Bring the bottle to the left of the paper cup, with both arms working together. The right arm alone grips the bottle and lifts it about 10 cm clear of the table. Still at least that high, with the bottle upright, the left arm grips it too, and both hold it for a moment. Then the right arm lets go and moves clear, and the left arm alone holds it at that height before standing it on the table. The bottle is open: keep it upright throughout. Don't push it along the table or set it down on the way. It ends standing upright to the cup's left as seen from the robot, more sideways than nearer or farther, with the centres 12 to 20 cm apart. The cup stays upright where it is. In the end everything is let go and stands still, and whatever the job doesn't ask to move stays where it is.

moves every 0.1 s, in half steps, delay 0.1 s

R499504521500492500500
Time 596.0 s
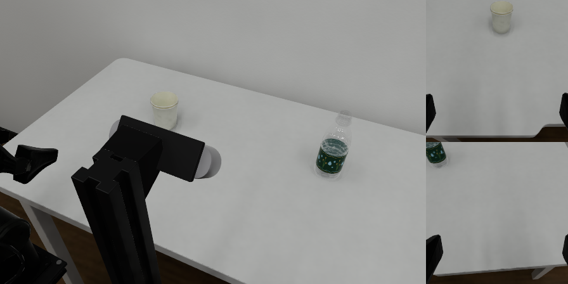C543 R571610292541559570586501449096 L431602357535553577591502458097

R499508543502484499500
R497516589503472496500
R496520624505464496500
R495520645508464494500
R494518652511468495500
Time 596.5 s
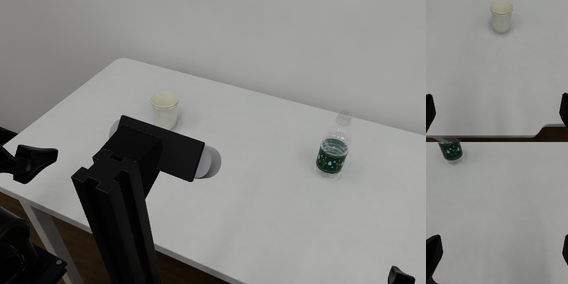C543 R571615308528560575593501464096 L431602357535553577591502458097

R497516653513474494500
R497516653513478494500
R497516653513482494500
R497514653513484494500
R496510656513486494500
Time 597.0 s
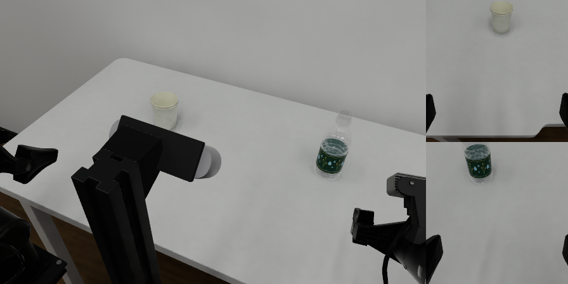C543 R570621335518558580597500478096 L431602357535553577591502458097

R496510656513486494500
R498516655511488495500
R498512655513490494500
R495512636511492495500
R495510616509494496500
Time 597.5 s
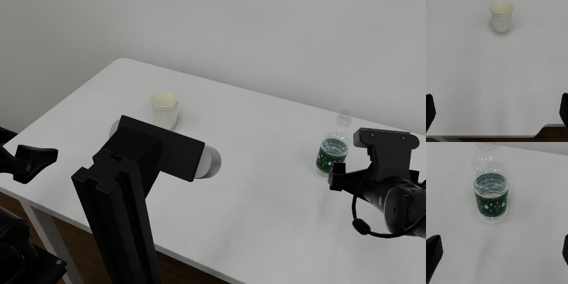C543 R570628369513554583599498486096 L431602357535553577591502458097

R497504584507496496500
R497502562507496496500
R498496537505498497500
R499492521505498497500
R499490512
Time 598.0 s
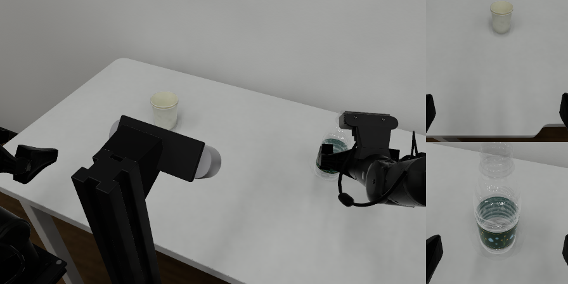C543 R569631380512553584599498487096 L431602357535553577591502458097

R498490510
R498490510
R498490510
R498492505
R499496503
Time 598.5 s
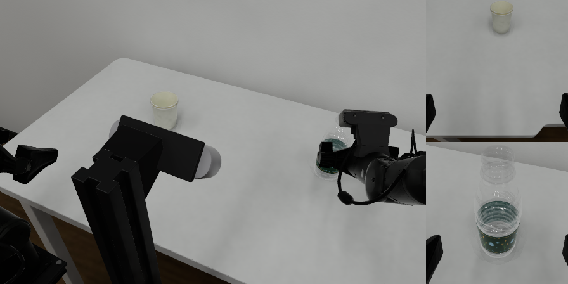C543 R569630381512552585599497488096 L431602357535553577591502458097

hold
hold
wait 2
R501508520
R501516539
R501524562
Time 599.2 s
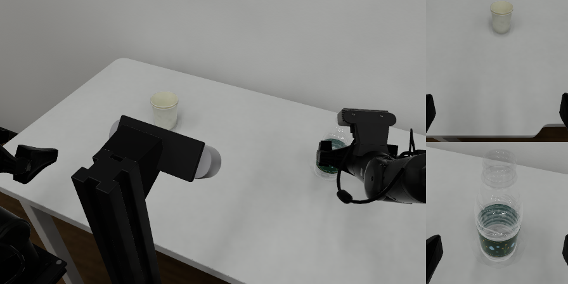C543 R569631383512551585599497488096 L431602357535553577591502458097

R503530574
R504526567
R502522555500498500500
R502516537498498501495
R501512524498500501495
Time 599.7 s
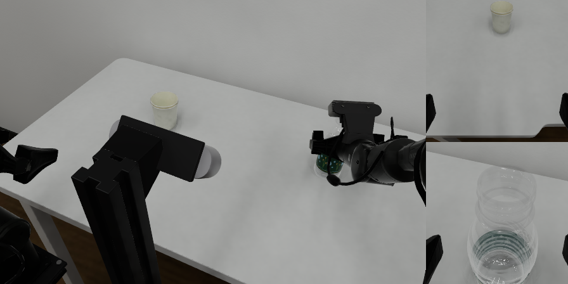C543 R570636397511550586599496489094 L431602357535553577591502458097

R502510513496500502490
R501508506496500502490
R500506500496500502490
R501506497497502504490
R501506497497502504490
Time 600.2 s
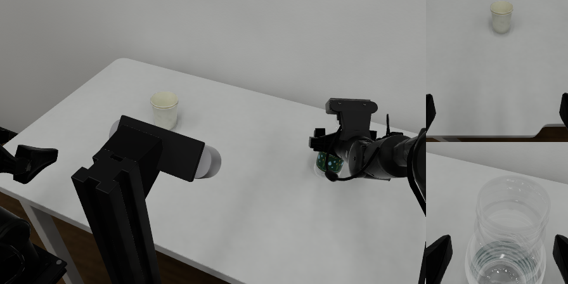C543 R570637400511550586599496490078 L431602357535553577591502458097

R501506497496502502490
R501504497496502502490
R501502497498500501490
R501502497498500501490
R502500499498500501490
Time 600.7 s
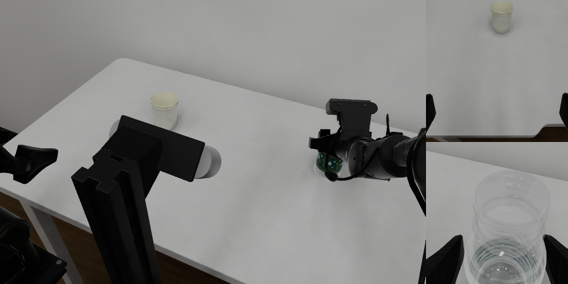C543 R570638399511551585599497489060 L431602357535553577591502458097

R502500499500500500490
R502500499500500500495
R502500499500500500495
R502500499500500500495
R500500500500500500505
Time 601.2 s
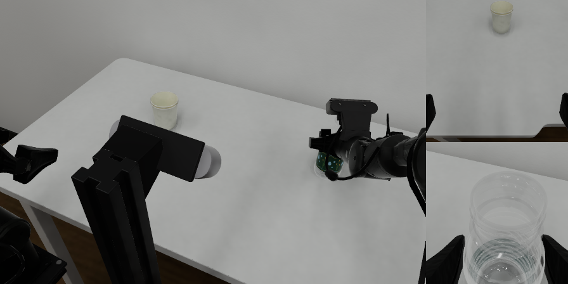C543 R570638399511551585599497489058 L431602357535553577591502458097

hold
hold
R499482498 L513502498502510499500
R500466500 L524502499502522499500
R499432498 L546504498504538498500
R498396501 L562502499506548495500
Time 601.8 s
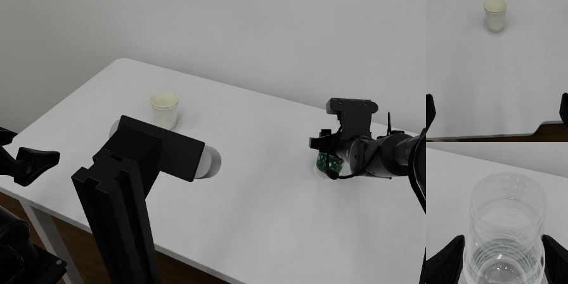C543 R570637398510555583599497490058 L434603357542553573586502449097

R481358494509496500500 L578504500506552495500
R464334486513492498500 L587504500508552494500
R431352463513484498500 L604504498507552492500
R407380443511478499500 L618506496508554489500
R391422427511474499500 L632506493506550486500
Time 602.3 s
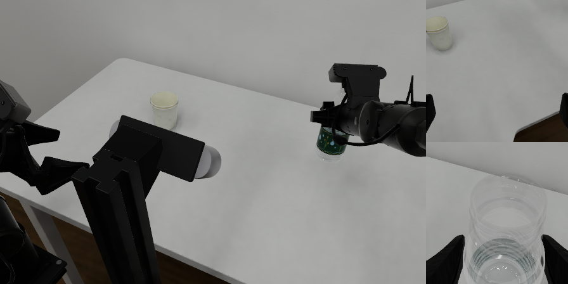C543 R563616393506555583600497495058 L449605357565550556564503423097

R384454419509472500500 L639504492507546483500
R383470415507470501500 L641504493507538483500
R381472416510468502500 L644502494506532481500
R381470416510466502500 L644502494506530481500
R381468416513464503500 L636500496508526480500
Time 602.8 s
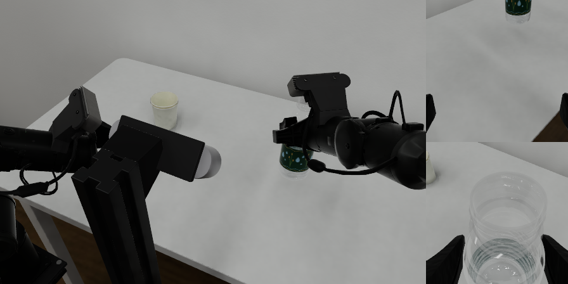C543 R537611372486556581598497519058 L480610355584544533536502407097

R422468449513476503500 L596496495504522485500
R435468458513480503500 L584488494501528484500
R436468460512480505500 L585490492500532487500
R440470465512480505500 L574488488500532487500
R451472473511484504500 L556490488499524489500
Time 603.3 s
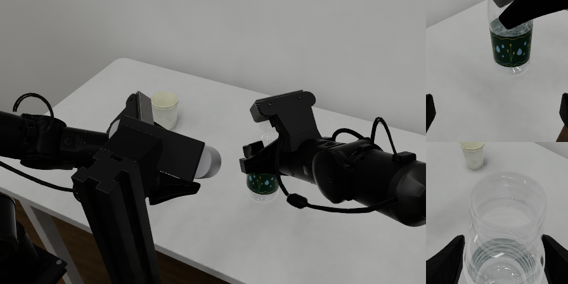C543 R523611361473556579594497534058 L496612355590539520521503402097

R472472489511490504500 L532488493500512491500
R484472499511496504500 L519486497499506494500
R490472503511498504500 L511486499499504494500
R493472504509498505500 L509488500
R493472504510500506500 L509488500
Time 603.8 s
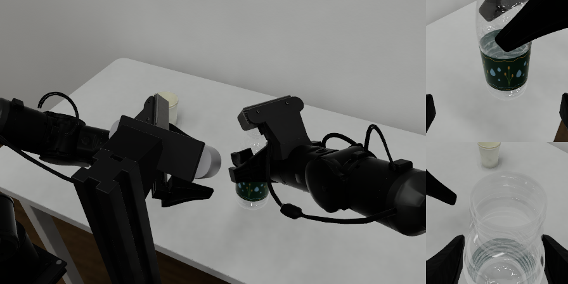C543 R519610358469556577592497539058 L501613354592537513513502401097

R494472505510500506500 L507488501
R494476505509500505500 L505490502
R495482504508500503500 L504494500
R497488504
R499492503
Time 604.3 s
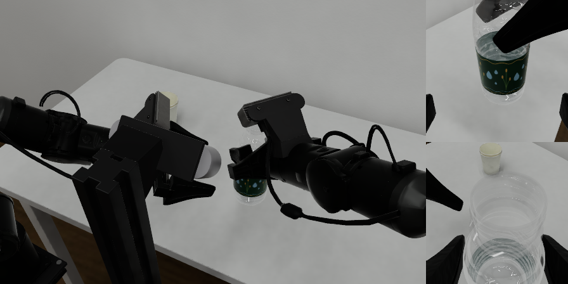C543 R518607358468552579592497539058 L501612355593535512513501401097

hold
hold
hold
hold
hold
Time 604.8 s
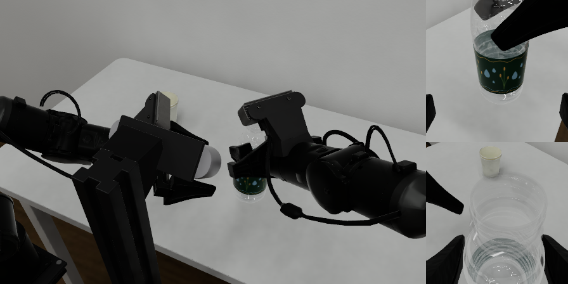C543 R518607358468551580592497539058 L502612355593535512513501401097

hold
hold
hold
L523508502
L546516502500502500500
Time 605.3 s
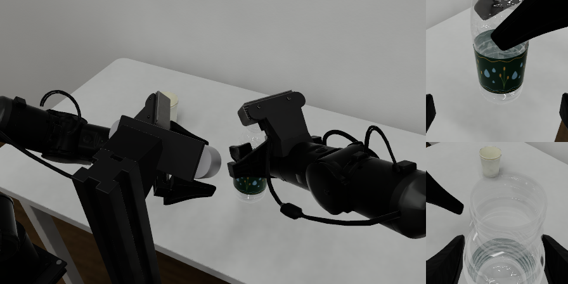C543 R518607358468551580592497539058 L502612355593536512513501401097

L572522505
L585524505
L578522504
L564518504
L546512502502498499495
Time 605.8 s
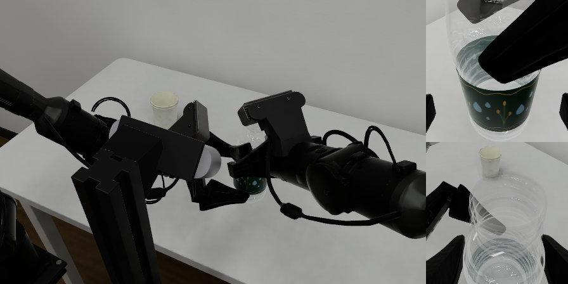C543 R518607358468551580592497539058 L516617356592536511512501401097

L531508500502496499495
L518502500502498499490
L511500499500498500490
L506498499499500498490
L503500496499500498490
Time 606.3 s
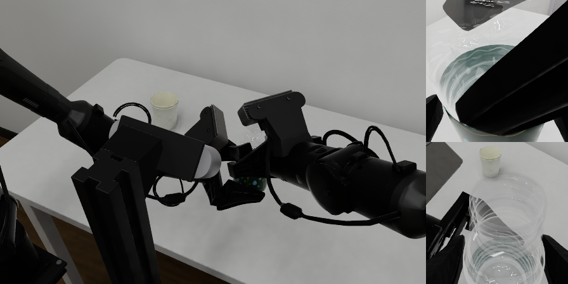C543 R518607358468551580592497539058 L522619356592536513513502401083

L501500497500500500490
L499500498500500500490
L499500498500500500490
L499500498500500500490
L499500498500500500490
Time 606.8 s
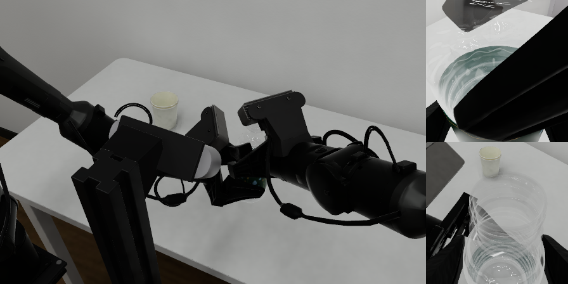C543 R518607358468551580592497539058 L522619356592536513513502401062

L499500498500500500490
L499500498500500500490
L499500498500500500495
L499500498500500500495
L499500498500500500495
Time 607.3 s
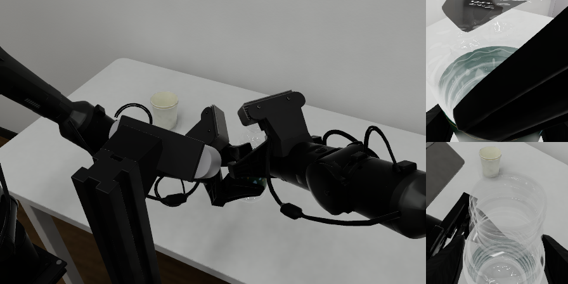C543 R518607358468551580592497539058 L522619356592536513513502401058

L499500498500500500505
hold
hold
hold
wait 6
R500502500498500501514
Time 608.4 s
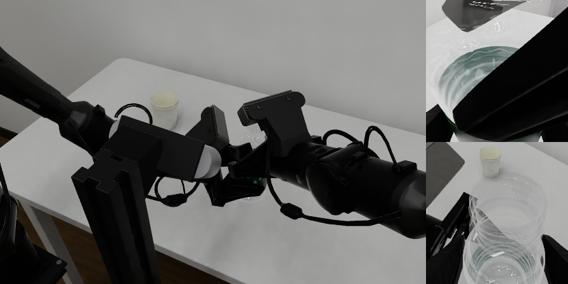C543 R518607358468551580592496539058 L522619356592536513514502401058

R500502500498500501514
R500504500497500499509
R503514496496498495500 L504492505
R503514496496498495500 L504490505
R503514496 L504490505
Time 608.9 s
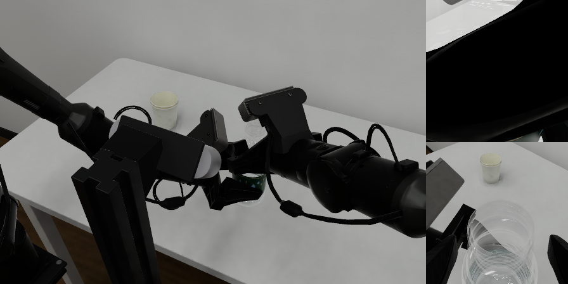C543 R518605359467549581592498539072 L521620355592537513513501401058

R515502471 L504492505
R526492445 L504492505
R544480407 L504492505
R555472384 L504492503
R551476386 L502496504
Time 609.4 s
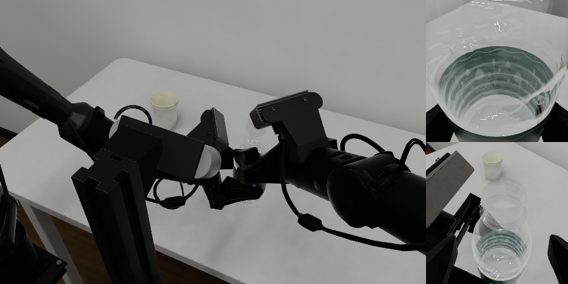C543 R522601349467549581592497540072 L522620355592537513513502401058

R546482399 L501496502
R535492427495502498500
R527500447495502498500
R517508472495502498500
R509512487
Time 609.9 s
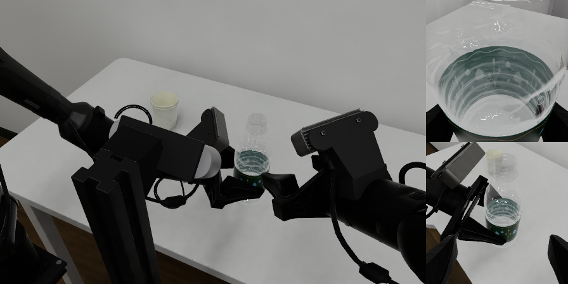C543 R529594332466548581592497540072 L522620356592537513513502401058

R506514495
R505512496
R505512496
R505512497
R504510498
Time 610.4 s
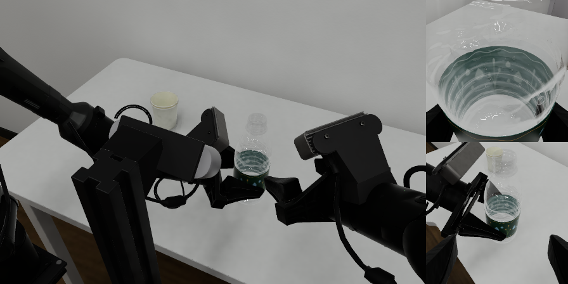C543 R529595331467549580592497540072 L522620356592537513513502401058

R502506499
hold
hold
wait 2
L487500515500496500500
L476500532500490500500
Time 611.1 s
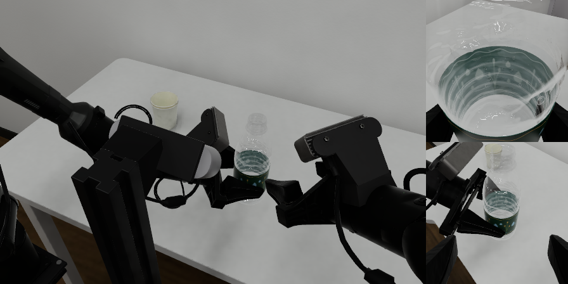C543 R530596331467550580592497539072 L522620356592537513513502401058

L453500559500480500500
L432506576499472503500
L412510599499462503500
L400510614499454503500
L394510621499450503500
